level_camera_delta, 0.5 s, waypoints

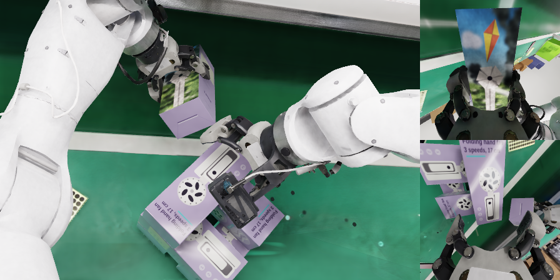R 174 612 196, -36 93 0, -67 -26 69, 120. L 115 687 376, 63 77 -9, 77 -60 22, 84. Camera 849, 22 91 35, 97 -23 0

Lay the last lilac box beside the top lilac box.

R568452530509513550501 L540426462473501451474
